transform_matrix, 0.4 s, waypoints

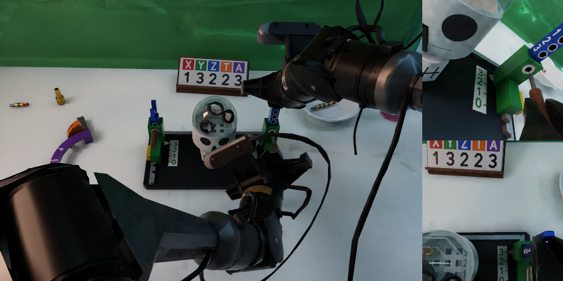R 478 -91 142, 64 3 -77, 3 -100 -1, 7. L 408 -85 67, 91 -26 -31, 0 -77 64, 10. Camera 17 30 537, 67 -1 -75, 1 -100 3
right matrix: 0.767 0.033 0.641 0.478 0.017 -0.999 0.031 -0.091 0.641 -0.013 -0.767 0.142; gripper: 0.007
left matrix: 0.410 -0.003 0.912 0.408 0.583 -0.768 -0.264 -0.085 0.702 0.640 -0.313 0.067; gripper: 0.010

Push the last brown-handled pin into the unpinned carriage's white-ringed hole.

right matrix: 0.767 0.034 0.641 0.478 0.018 -0.999 0.031 -0.091 0.642 -0.013 -0.767 0.138; gripper: 0.000
left matrix: 0.412 -0.003 0.911 0.408 0.582 -0.768 -0.265 -0.085 0.701 0.640 -0.315 0.067; gripper: 0.000
